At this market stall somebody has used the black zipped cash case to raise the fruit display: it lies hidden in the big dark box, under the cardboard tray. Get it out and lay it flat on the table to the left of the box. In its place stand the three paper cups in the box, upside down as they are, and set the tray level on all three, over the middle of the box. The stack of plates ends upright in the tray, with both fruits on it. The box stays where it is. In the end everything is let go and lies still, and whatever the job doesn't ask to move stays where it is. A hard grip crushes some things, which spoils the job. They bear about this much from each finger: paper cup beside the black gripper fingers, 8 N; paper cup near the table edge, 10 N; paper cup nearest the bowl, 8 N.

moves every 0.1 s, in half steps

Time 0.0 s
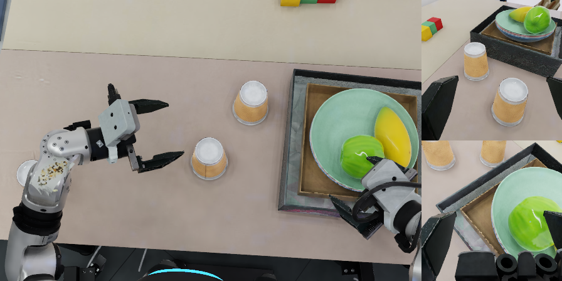C573 R555692289449561560569489571082e572680222 L490688314593526527529496405082e433691259

L502508496498500506500
L502516492497500514500
L505530486493502524500
L505536482492502533500
L507544480492504539500
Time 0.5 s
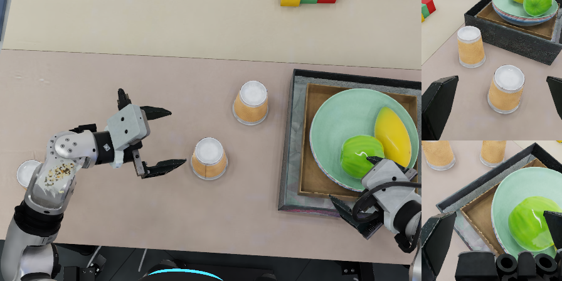C573 R555692289449561560569489571082e572680222 L491693311588540525529496404082e432690259

L507546478490502539500
L505532486494500526500
L503530490493500522494
L504528492495500522494
L506528492495500524500
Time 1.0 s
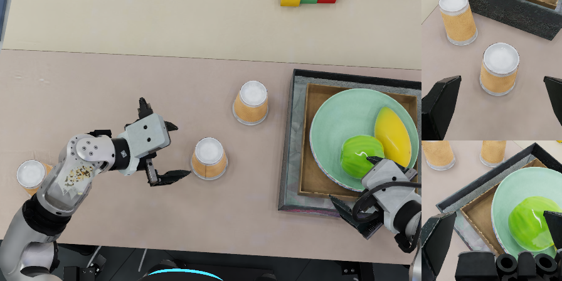C573 R555692289449561560569489571082e572680222 L493701308579558520528496404077e433687262

L502520494497500518500
L504516500499500512500
L506514502500500508500
L508514504500498508500
L506514506500498508500
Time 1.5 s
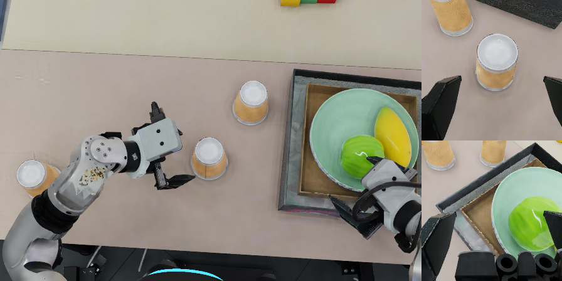C573 R555692289449561560569489571082e572680222 L494705307574565519527497404076e434686264

L508512506500498506500
L504510506
L500506506
L498500506
L500500504
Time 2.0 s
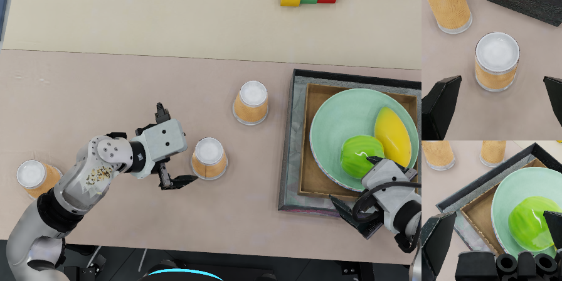C573 R555692289449561560569489571082e572680222 L495707307572566519527497404076e435687265

L500498504
L498498504
L498498504
hold
hold
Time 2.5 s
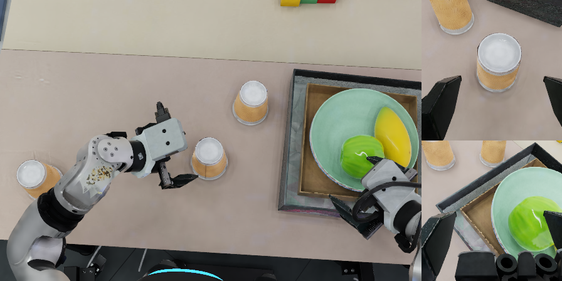C573 R555692289449561560569489571082e572680222 L495707308572566520528498404076e436687265

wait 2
L512512505
L525524511
L535534514
L537538514
L535538512
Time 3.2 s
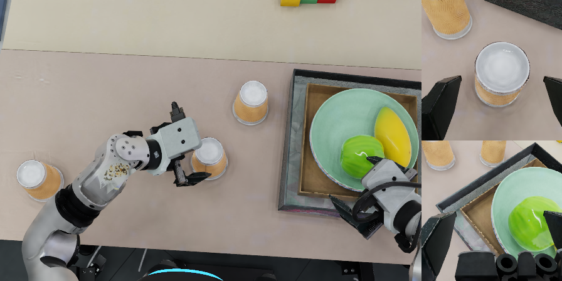C573 R555692289449561560569489571082e572680222 L501712310573566519528497404076e440689266

L529532510
L519520509
L508510504502500502495
L504502502500500502495
L502500498500502502495
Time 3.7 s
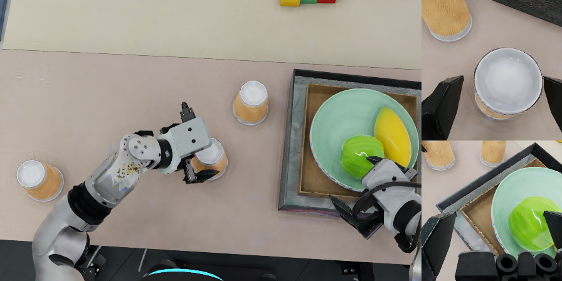C573 R555692289449561560569489571082e572680222 L504716311572567520529498404072e443691267

L502500498500502500495
L502502498500502500495
L502500498500500500495
L500502498500500500495
L502500498500502500495
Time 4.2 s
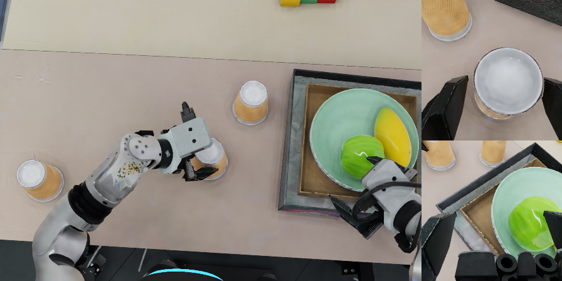C573 R555692289449561560569489571082e572680222 L504716311571567520529498404063e443691267

L502498498500502500495
L502500498500502500495
L500498500500500500495
L500498500502500500495
hold
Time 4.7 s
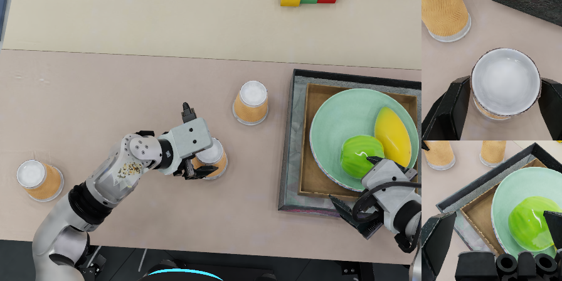C573 R555692289449561560569489571082e572680222 L505716311572567520528498404056e443691267

hold
hold
L500502500500500500495
L500502500500500500509
hold
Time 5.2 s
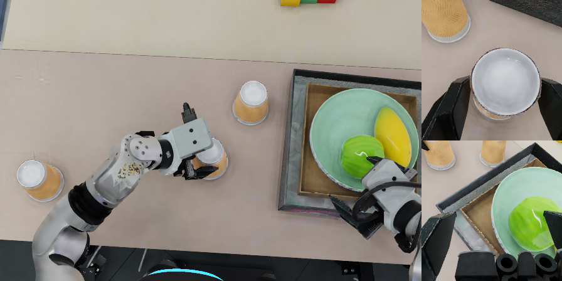C573 R555692289449561560569489571082e572680222 L505716311572567520528499404056e443690267

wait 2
L500490500
L500480500
L500466500
L500456500
L502468498
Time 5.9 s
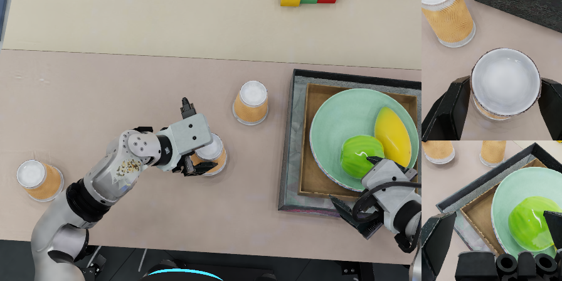C573 R555692289449561560569489571082e572680222 L504711312571567521528500404056e443689268

L502484496
L502494498
L502494498
L502494498
L502494500
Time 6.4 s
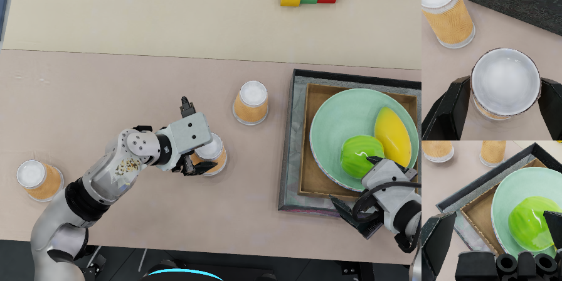C573 R555692289449561560569489571082e572680222 L504710311571567521528499404056e443688269

L502496500
hold
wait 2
L499498522498494500500
L498498542498488500500
L498502566500482500500
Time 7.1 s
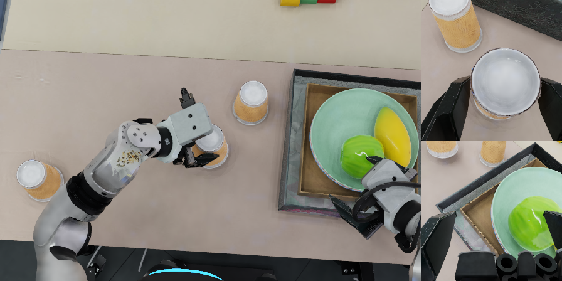C573 R555692289449561560569489571082e572680222 L505708316571566523532498405056e445686271

L496506574500478502500
L492508575500478504500
L492516565500480504500
L493522552500484504500
L494520542500486504500
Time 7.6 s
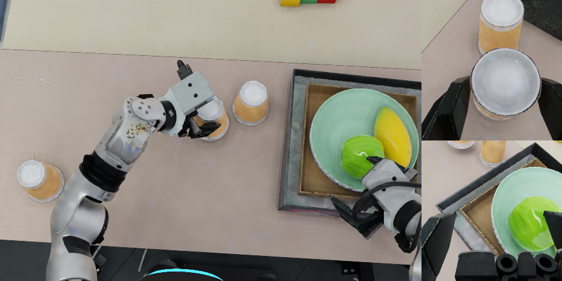C573 R555692289449561560569489571082e572680222 L504710330568566532545497411056e452683274

L496516534502488504500
L496514528502490504500
L497508516502494504500
L499508510
L500512506
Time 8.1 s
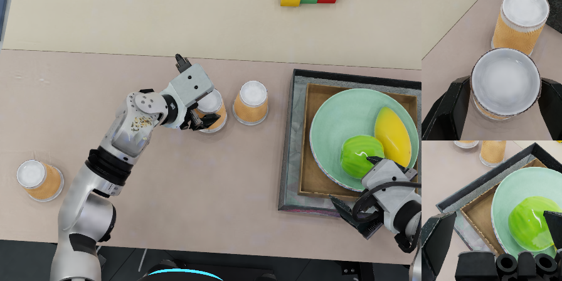C573 R555692289449561560569489571082e572680222 L503712334566567535550497413056e454682275

L500516504
L500520504
L500520502
L500514502
L500510500
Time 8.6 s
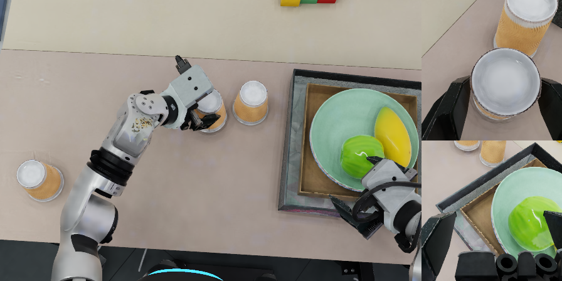C573 R555692289449561560569489571082e572680222 L503714335566566536550497413056e455683275

L500508498
L500506498
L502506500
L502504500
hold
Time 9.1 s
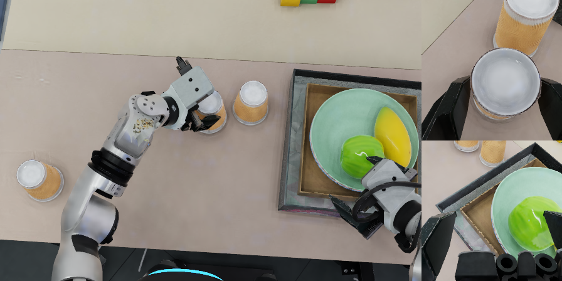C573 R555692289449561560569489571082e572680222 L503715334565567536550498413056e455683275

hold
hold
hold
hold
L500500500500500500516
L500500500500500500516
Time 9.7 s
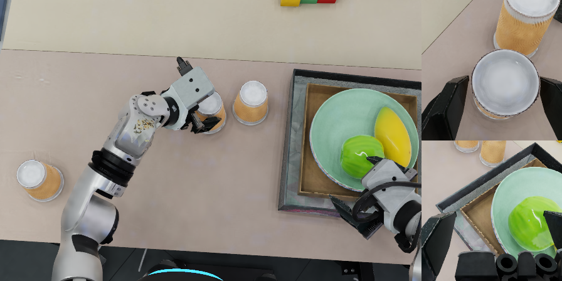C573 R555692289449561560569489571082e572680222 L503715334565567536550498413066e455683275

L500500500500500500509
hold
R508502498496496496489 L494484496
R514504495493492490489 L488468493
R526508494489486485483 L483452487
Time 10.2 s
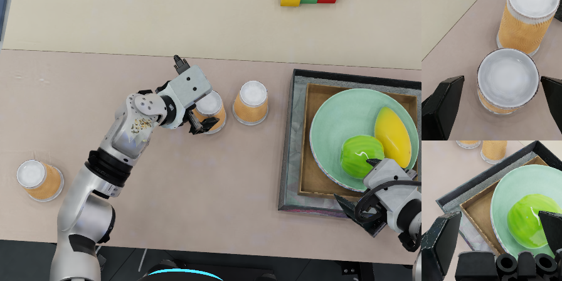C573 R556692289448564557566488574069e573678223 L501713334563568537550500414071e454682275

R532510492485480481487 L483442483
R538512492483478477483 L502444470496514500500
R537512490483478477488 L521450457492524504500
R535514490485480479483 L545472449490530509495
R535516490485482479488 L557490445491530511495
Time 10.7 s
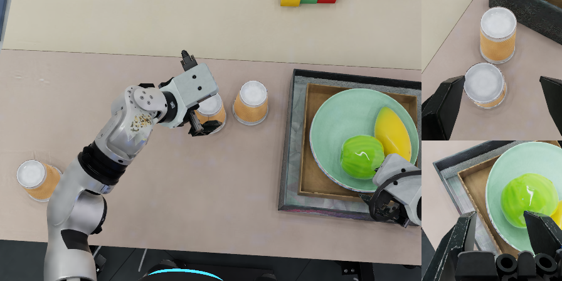C573 R564694287452578540551488585042e574670226 L506702327565571527538501407068e453677277

R526514492487486485494e503464510 L546500457492522508500
R526514492487486485488e501460512 L548504457492520508495
R522512493487484487488 L555506455492520508495
R520510493489488491494 L552506459492518506495
R521514491487488489488 L548508461492516506495
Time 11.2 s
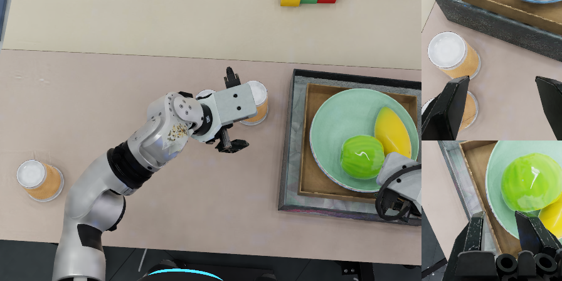C573 R569696286457586528540490591025e574664230 L518702317564576514521500402060e460674278

R527516490485486485488 L554510459492516506495
R528516492487486485494e497482520 L550510461494516506495
R529522488485488483500e497484518 L548510463494516508495
R529524484483486483500 L552512459494516508495
R521518491487488487500 L548510463494514506495
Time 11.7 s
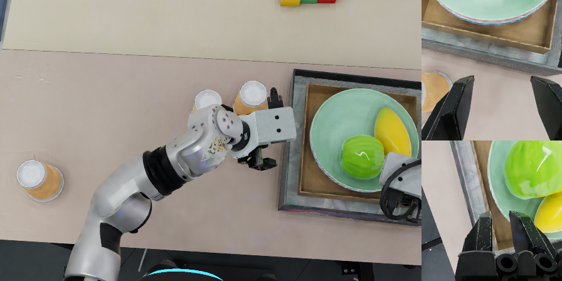C573 R573698286465592517527493596016e574662235 L532703307561579503506499400052e470672278

R527522488485488485500 L544512463494514506495
R527522488483486483500 L550512461496514508495
R525518490485488485500 L544512463496514506495
R525520486485490485500 L536512470498510506495
R525520486487492487500 L529510476498508506495
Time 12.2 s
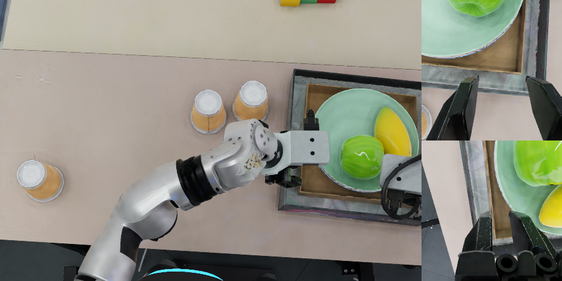C573 R577701286473596507518498598016e573663240 L542705299557582495496497400044e479670275

R521516491489492489500 L529508476498508504495
R517514491489492491500 L521508483498506504495
R512514491492494492500 L515508487498504504495
R512512491492496494500 L513508489498502504495
R510510495494496494500 L510508491498502502495
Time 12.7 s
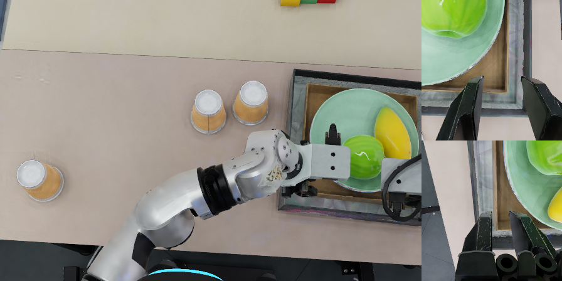C573 R581703285480598500511503599016e572661242 L548706293555583492489498401034e485668272

R510506497496496494500 L508506492498502502495
R508508496496496494500 L508506492498502502495
R508506498496498494500 L510506491498502502495
R506504500496498496500 L508506494498502502495
R506502500 L502506498498500502495
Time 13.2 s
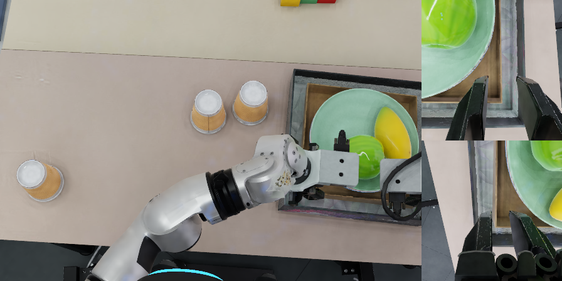C573 R582704285484599497508504600016e571661244 L551706291554584490486497401025e488667271

R504502496 L498506500498500502495
R502502498 L496504502498498502495
L496504502498498502495
L496504500498498500495
L496504500
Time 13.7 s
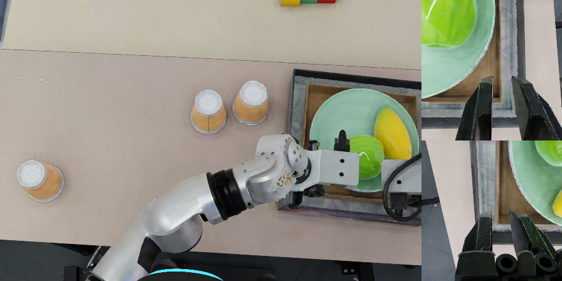C573 R583704284484599496508506600016e571661244 L551706291554584490486497401017e488667271

hold
hold
hold
R502516498 L498518500
R506532498 L498534498
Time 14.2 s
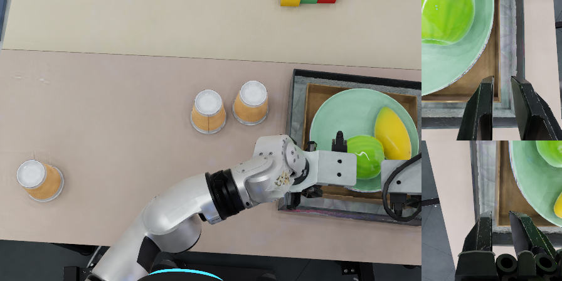C573 R583706284483599496508506599016e571662244 L550709291554584489487495401016e487668271

R506542498 L500540500
R504536500 L502534500
R506530498 L504528500
R506524498 L502524500
R506520496 L502520500
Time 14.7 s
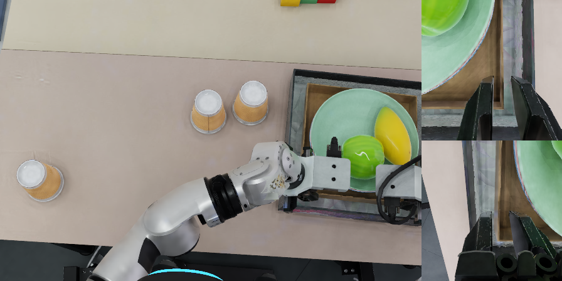C573 R582712284482598496508505600016e571665245 L550715291554584489487496401016e487673270

R506518496 L502518500
R506518496 L502518498
R506520498 L502518498
R506518496e498496504 L502516498
R506512496498500496484e498492502 L502510498502502502484
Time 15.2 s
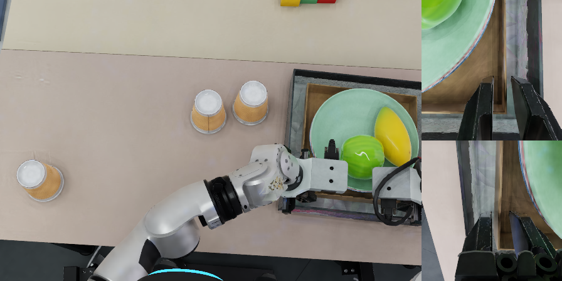C573 R583716284483598496508505600016e571666246 L550719291554584489487496401016e487674270

R506506494498502498484 L502506498502502502484
R506504496 L502504500500502500495
R504502498
R504502498
R504502498
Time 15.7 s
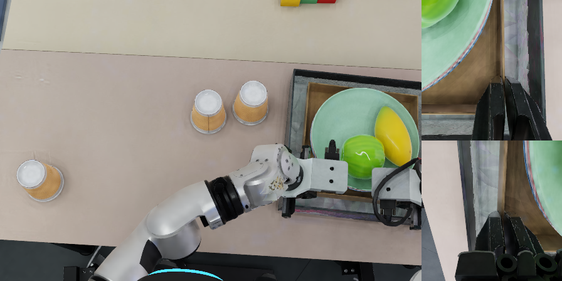C573 R583716284483598495508506599003e570665246 L550719291554584489486496401003e488674269

R504502498
R504502498
R504500498
R504500498
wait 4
R502490498 L500490498
R502480498 L500480498
R502462500 L498462500
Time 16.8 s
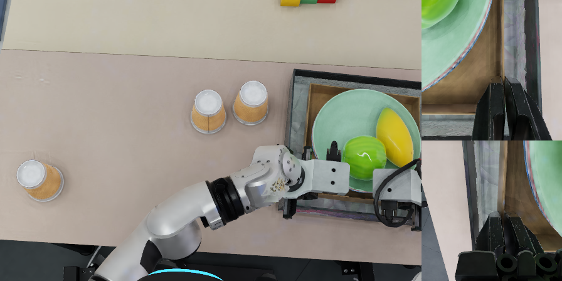C573 R583715283484598494508508599003e571664246 L551718290553584489486496401003e488673269

R500448504 L498448504
R500438506 L498438506
R500438504 L498438504
R498442506 L496442504
R498448506 L496448504
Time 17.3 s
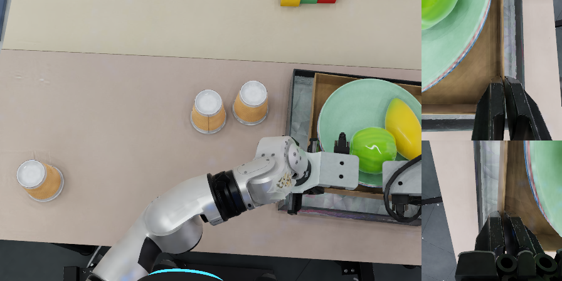C573 R583704283484599494508507599003e571660245 L551706291553584490485497401003e488668271

R498466504 L496466504
R500484502 L496484502
R498496502 L496494502
R500492504 L496494504
R500492504 L498494506
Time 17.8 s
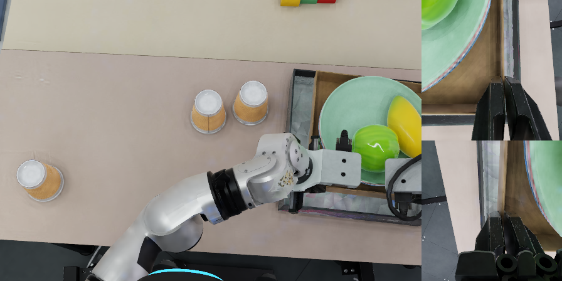C573 R583701283484598493508508599003e571658245 L551704290553584489485496401003e488666271

R500492506 L498492506
R500492506 L496492506
R500492508 L496492506
R500492506 L496494506
R500494504 L498496504
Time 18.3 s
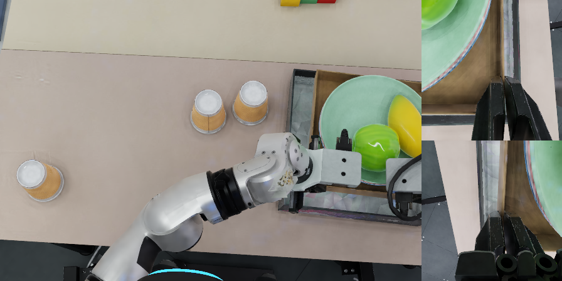C573 R583701283484599494508508599003e571657245 L551704290554584489485496401003e487666271

R500496504 L498496504
R500496504 L498496504
R482496507504498500498 L480496505500496500498
R467494510 L464496506
R443494513502494500498 L440494504500492500498
R427492516502492500498 L426494504502490502498
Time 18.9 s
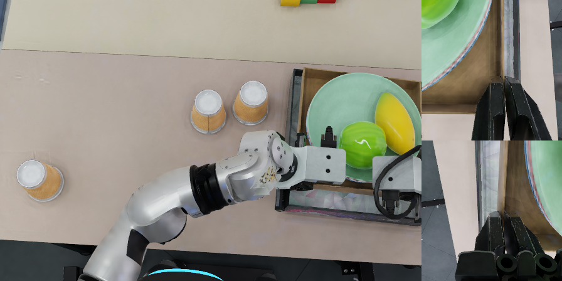C573 R576700285483598495506507600003e571656243 L544703291554583490488496401003e481668274

R447494513502494500498 L446494501500494502498
R449492511502494498498 L448494501500494502498
R439490514502494498498 L436494504500492500498
R443490515502494498498 L444494503502494500498
R441492515502494498498 L440492502500492500498
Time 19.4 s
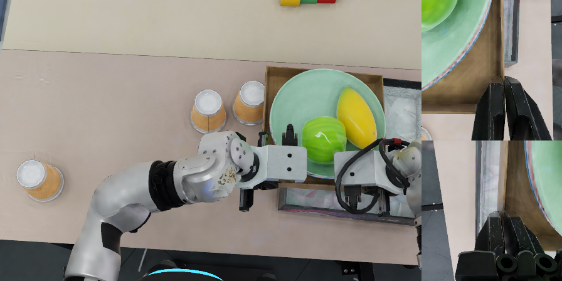C573 R563700286483598493502507600003e571654243 L530702292554584492492496400003e468671278

R433492518502492498498 L432494504500490500498
R441492515504492498498 L442492503500492498498
R443492515504494496498 L442494503500492500498
R435492518504494496498 L434494506500492504498
R443492517504494496498e486490529 L442494505500492504498
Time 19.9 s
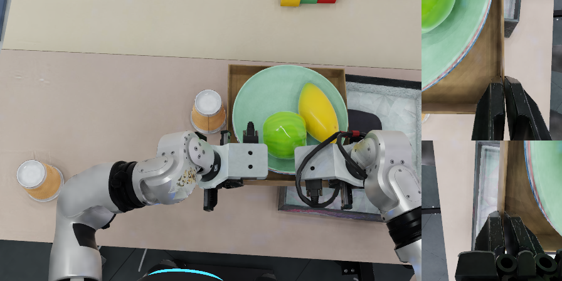C573 R549699289483598493497507600003e569655248 L516702293552585495497496400003e456672278

R441494517504492496498e482488531 L442496505500492504498
R433498514502492498498 L432498504498492504498
R441502512500494500498 L440500504498492504498e445484489
R443498511502494500498 L442498503500492504498e447480485
R435496516502494498498 L434500504498492506498
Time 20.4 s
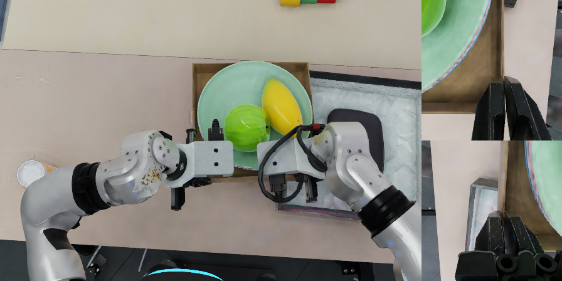C573 R536699292484598492491507599003e564654256 L502702294549587497502496400003e445669276

R443496515502496498498 L442498505500494506498
R441496515502496498498 L440500506500494506498
R435496516504494498498 L432502506500492506498
R441494515504494500498e464486532 L440500506500492504498
R443492517504496500498e460484530 L442500505500492506498
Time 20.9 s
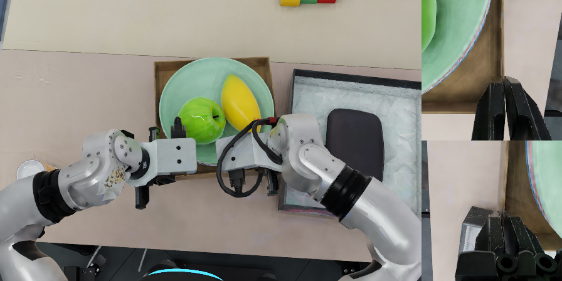C573 R522699294485598491487507599003e556654264 L488702295545589500506496400003e433666270

R433494518502494500498 L432500506498492506498
R441496515 L438502508498492506498
R441494517504496498498 L438502510500492506498
R433492520506496498498 L433502512502492506498
R441490521506496500498 L439500512500492506498
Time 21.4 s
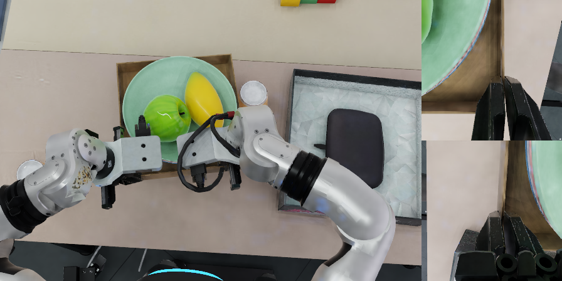C573 R508700296486598489482509598003e545653271 L474702295541591500511495401003e426663263

R441490521506496500498 L439500514502492506498
R431488524506494500498 L431500514502490506498
R439488522506494500498 L437500512502492506498
R441488523508494500498 L439498514502492504498
R431488524508492500498 L431500514502492504498
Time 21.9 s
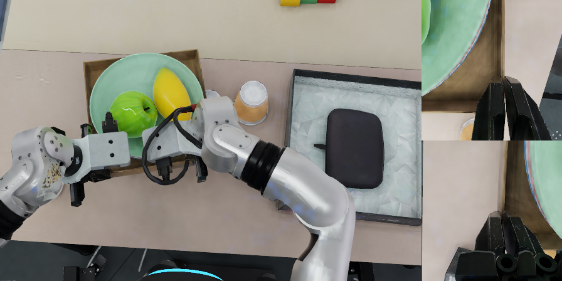C573 R495701299486598487479509597003e533655275 L461703297537593501516495401003e421660256

R437488522508492500498 L437500512502492504498
R455508519508494500498 L453520511502494502498
R467528516508496500498 L465540510e493498486
R477546513508496500498 L474558508e495506490
R487554513508496500498 L486566505
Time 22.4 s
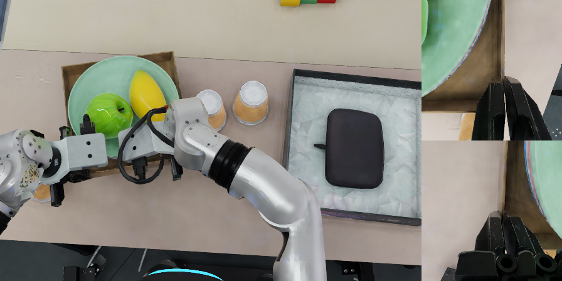C573 R486706301486598488477509597003e524659275 L452709298536593502518495402003e419660253

R495556510508496500498 L492568502
R495548510508498500498e492520498 L494558504
R495530510510498499498 L494542506
R494526508506498500498 L492536504
R492522506506496500498 L490532505
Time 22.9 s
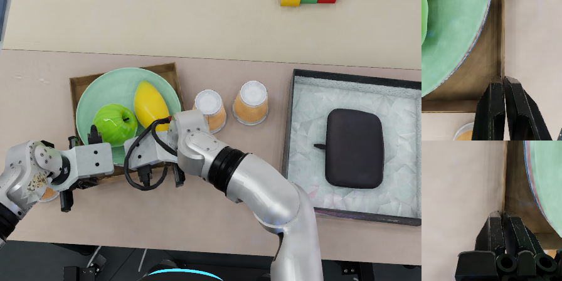C573 R487719301486598488477509597003e523665275 L453722298537593502518495402003e419664253

R492520506506496500498 L490528505
R492512508508498500498 L492522504
R492508508506496500498 L490518505
R492506508508496500498 L492516504
R493508510508496500498 L492516504
